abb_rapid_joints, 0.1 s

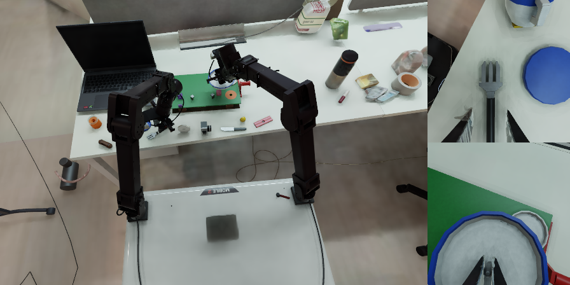R joints 27 120 104 -32 6 5, 508 -59 129, 60 21 -77, 33 -94 0, 8. L joints -22 125 96 -80 -19 -144, 337 230 35, -18 38 -91, 87 49 3, 33. Camera -198 31 886, 46 -3 -89, -10 -100 -2
T_ROB_R: MoveAbsJ [26.8,120.5,103.8,-32.2,6.2,5.2], vmax, fine, tool0;
T_ROB_R: g_MoveTo 7.7;
T_ROB_L: MoveAbsJ [-22.1,124.6,96.1,-79.7,-19.2,-144.2], vmax, fine, tool0;
T_ROB_L: g_MoveTo 32.6;

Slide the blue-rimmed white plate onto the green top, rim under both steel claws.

T_ROB_R: MoveAbsJ [28.0,124.9,110.4,-33.7,2.8,0.9], vmax, fine, tool0;
T_ROB_R: g_MoveTo 0.0;
T_ROB_L: g_MoveTo 33.2;
